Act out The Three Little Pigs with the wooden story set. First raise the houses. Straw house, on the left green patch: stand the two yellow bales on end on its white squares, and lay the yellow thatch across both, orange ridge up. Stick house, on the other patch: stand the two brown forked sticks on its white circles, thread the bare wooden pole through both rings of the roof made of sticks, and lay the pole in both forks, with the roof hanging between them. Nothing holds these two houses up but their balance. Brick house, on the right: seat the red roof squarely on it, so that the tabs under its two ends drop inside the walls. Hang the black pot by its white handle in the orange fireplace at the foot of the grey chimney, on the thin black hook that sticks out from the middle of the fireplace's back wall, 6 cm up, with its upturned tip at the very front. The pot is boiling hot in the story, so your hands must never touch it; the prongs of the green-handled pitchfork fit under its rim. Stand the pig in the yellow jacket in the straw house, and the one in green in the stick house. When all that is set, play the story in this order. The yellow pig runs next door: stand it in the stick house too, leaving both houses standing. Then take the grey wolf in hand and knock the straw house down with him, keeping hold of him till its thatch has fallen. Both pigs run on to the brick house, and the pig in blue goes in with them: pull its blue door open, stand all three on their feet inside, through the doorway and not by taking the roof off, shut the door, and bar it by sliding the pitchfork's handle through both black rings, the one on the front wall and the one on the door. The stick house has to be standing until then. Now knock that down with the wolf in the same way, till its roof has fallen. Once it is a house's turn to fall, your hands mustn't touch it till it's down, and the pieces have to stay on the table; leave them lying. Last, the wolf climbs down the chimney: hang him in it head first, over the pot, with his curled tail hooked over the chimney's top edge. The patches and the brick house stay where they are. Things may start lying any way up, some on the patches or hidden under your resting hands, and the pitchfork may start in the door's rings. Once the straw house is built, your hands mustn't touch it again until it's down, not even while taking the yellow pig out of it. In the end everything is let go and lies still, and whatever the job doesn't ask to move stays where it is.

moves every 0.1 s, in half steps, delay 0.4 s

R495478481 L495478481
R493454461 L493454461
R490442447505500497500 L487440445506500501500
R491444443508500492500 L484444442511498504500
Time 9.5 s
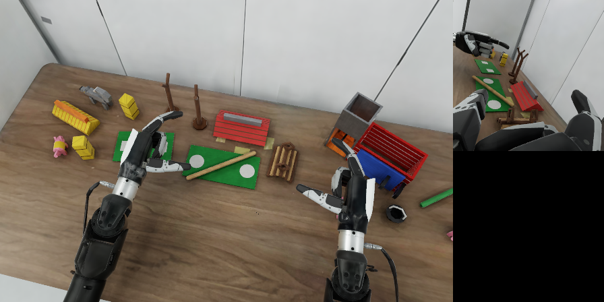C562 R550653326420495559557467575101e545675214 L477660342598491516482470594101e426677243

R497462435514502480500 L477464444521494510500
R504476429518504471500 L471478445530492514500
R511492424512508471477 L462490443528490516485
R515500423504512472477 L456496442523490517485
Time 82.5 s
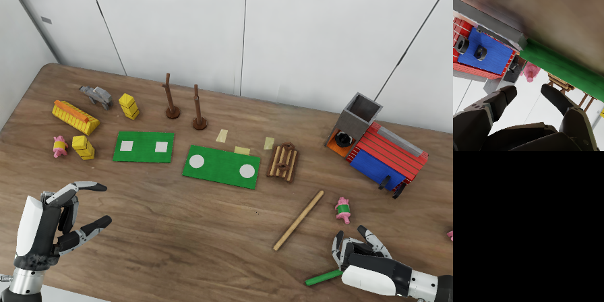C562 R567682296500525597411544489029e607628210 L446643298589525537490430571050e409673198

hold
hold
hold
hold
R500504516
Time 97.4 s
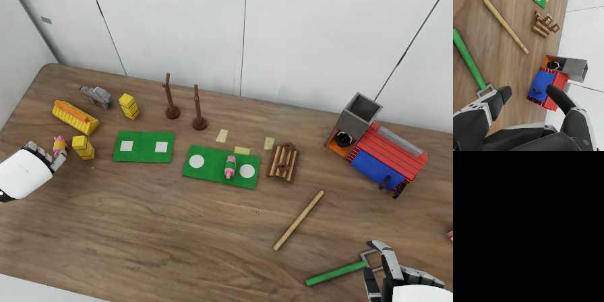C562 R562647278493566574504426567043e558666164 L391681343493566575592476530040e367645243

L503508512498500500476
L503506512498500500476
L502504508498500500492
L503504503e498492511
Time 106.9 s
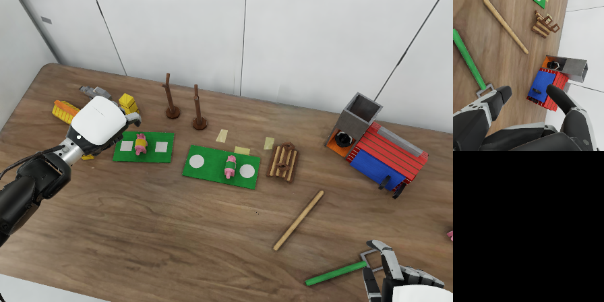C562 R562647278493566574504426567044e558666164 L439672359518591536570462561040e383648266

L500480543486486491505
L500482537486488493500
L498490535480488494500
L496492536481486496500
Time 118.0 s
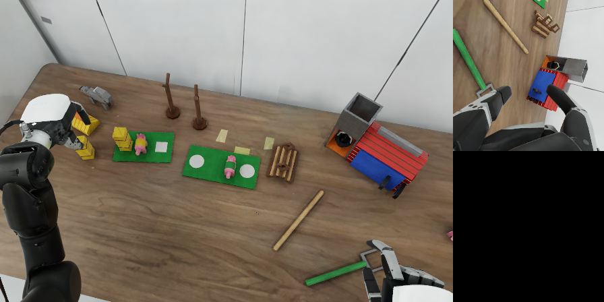C562 R562647278493566574504426567045e558666164 L415667349522597511499489599047e419666266

L487512497
L489510496498500500500
L493506497e483498496
L496502499e485498497
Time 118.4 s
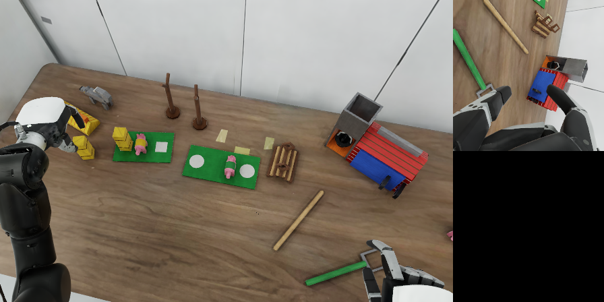C562 R562647278493566574504426567045e558666164 L412669348521597509498491600047e415666265

L496502499
hold
hold
hold
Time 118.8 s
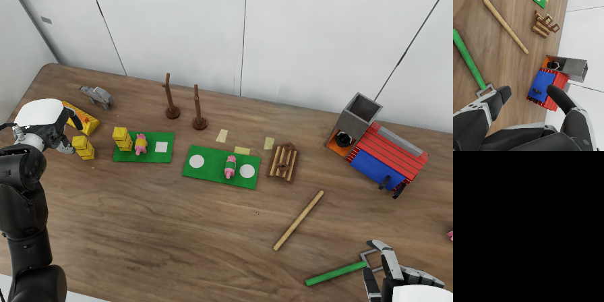C562 R562647278493566574504426567045e558666164 L411670348520598509498492600047e413666264

hold
hold
hold
hold
L500516502
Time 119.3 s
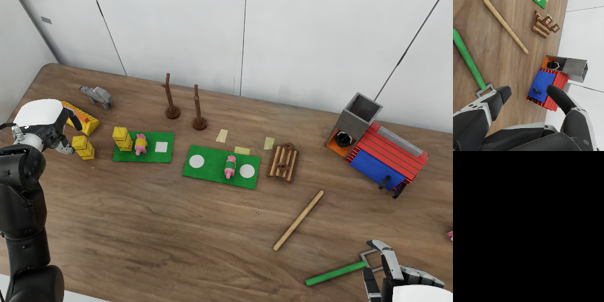C562 R562647278493566574504426567045e558666164 L411670348520598508499492600047e412666264

L502530501
L502532500
L503530497
L502524500
L502522500
L502522500
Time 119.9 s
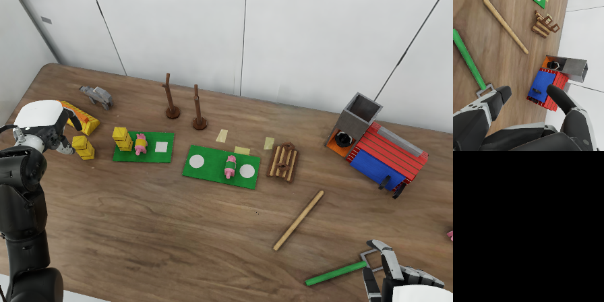C562 R562647278493566574504426567045e558666164 L410674349520598509498491600047e412666262

L504520499e492502492
L503514497e492502494
L499510496499502502481
L492506500499500502481
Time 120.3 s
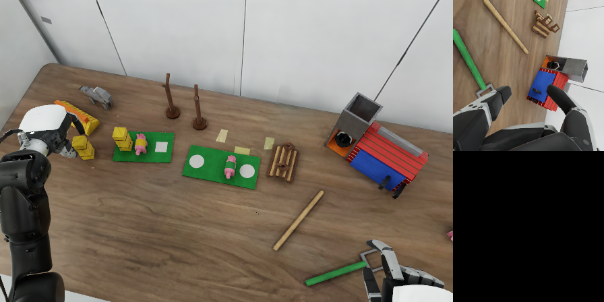C562 R562647278493566574504426567045e558666164 L410677349520597509498491600047e413667261

L492504502500500500490
L496502501
L498502500500500500482
L498502500500500502482
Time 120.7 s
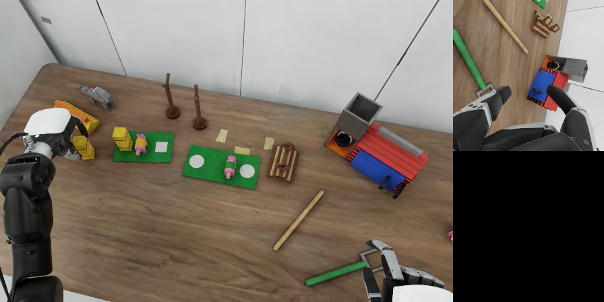C562 R562647278493566574504426567045e558666164 L411679349520598508499492600034e412668260

L498502500500500502491
L498502499498500500491
L500500498498500500491
hold
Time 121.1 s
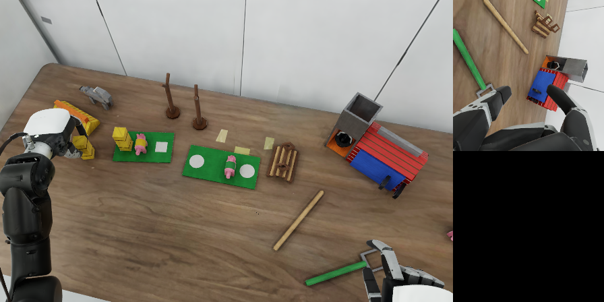C562 R562647278493566574504426567045e558666164 L410680349520598508499492600028e412668260

L500480500
L500460500
L504450499501504498490
L509444502505508495490
L521454491504518489490
L533462484501526485490
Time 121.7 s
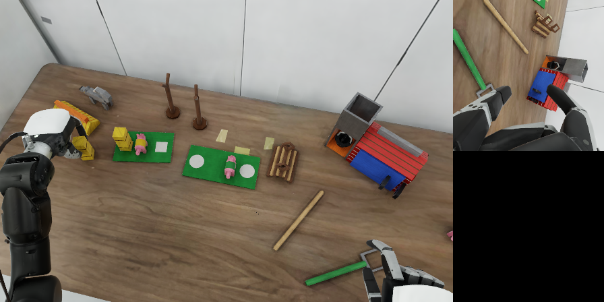C562 R562647278493566574504426567045e558666164 L410678348520598506499495600028e411667260

L538468477498530484490e450482497
L541472474496530482490e442480497
L542478476496526482490
L550484476495524479490
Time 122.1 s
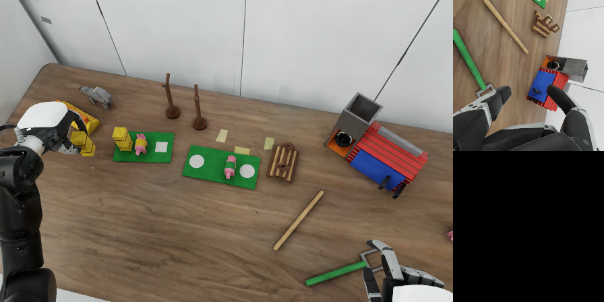C562 R562647278493566574504426567045e558666164 L415670346528596503511493599028e407665262

L562482486496518472490e484492500
L568482494497512470490e490496500
L549490499499506480490
L550498511501496487490
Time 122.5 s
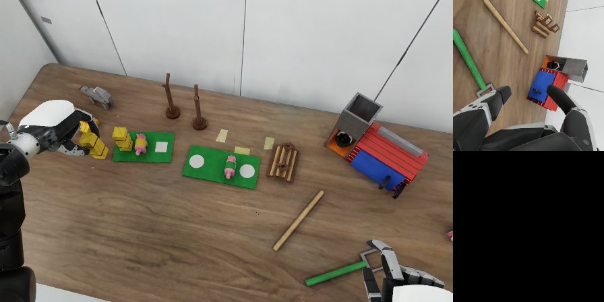C562 R562647278493566574504426567045e558666164 L425665341542591494529492595028e401662263

L563498524503488487490e539512507
L580498527505488485490e556514510
L579508531504488501490
L571518533503484514490
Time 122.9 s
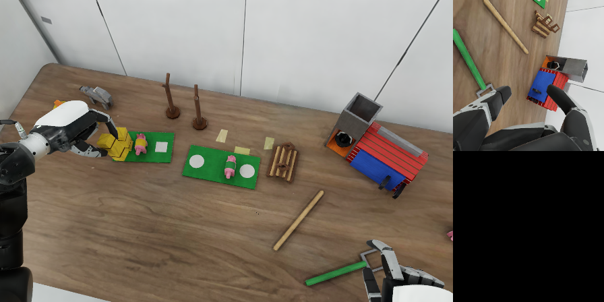C562 R562647278493566574504426567045e558666164 L435664341554584492531489594028e402662263

L564512526503488512490
L554512520503492514490e583508514
L540516522503492520490e587506511
L542514515499494515490
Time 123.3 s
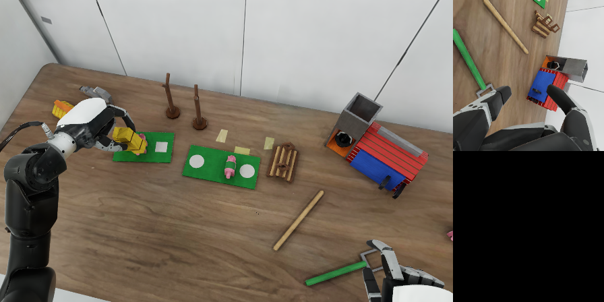C562 R562647278493566574504426567045e558666164 L446667347553585500520487597028e412665264

L537512510499496515490
L527512508500496516490
L520510508499498515490e558498503
L520508508499498513490e564498500
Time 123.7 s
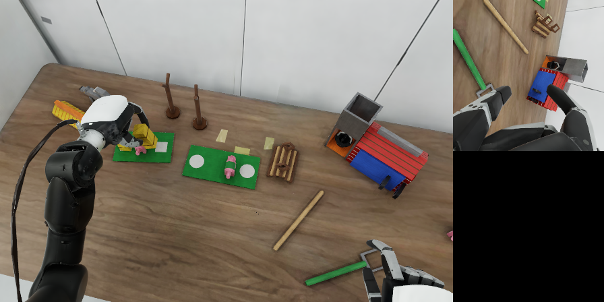C562 R562647278493566574504426567045e558666164 L452671352542591505514488598028e425666266

L523504503499500504490
L517504504498500509490
L507508504499498515490e541496501
L511508504499498515490e547496499
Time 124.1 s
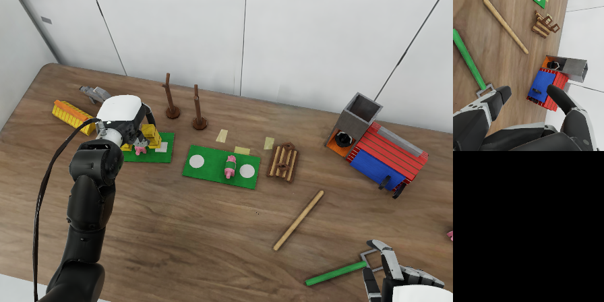C562 R562647278493566574504426567045e558666164 L455673353529595506513490599028e433666267

L521504501
L515498503
L503494503
L501494504
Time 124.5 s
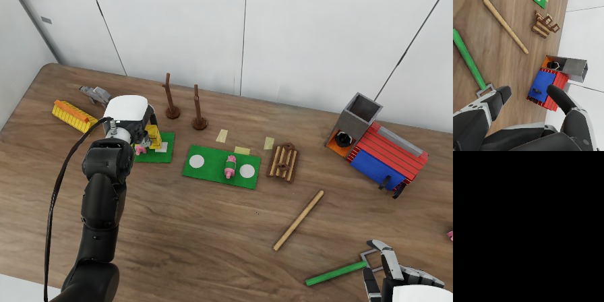C562 R562647278493566574504426567045e558666164 L455676354520598505512492599028e438665267

L500494502
L500494502
hold
hold
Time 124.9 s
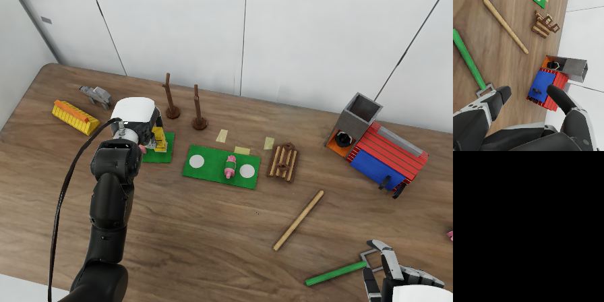C562 R562647278493566574504426567045e558666164 L457676353521598504513493599028e442665267

hold
hold
L498508500
L499514502
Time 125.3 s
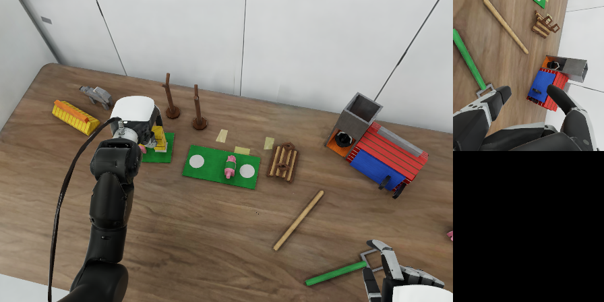C562 R562647278493566574504426567045e558666164 L457675354521598505513492599028e442665267

L498518500500500498490
L498518499e516504488
L500516498e520504489
L503512497
L505508497500500498514
L501506498500500498510
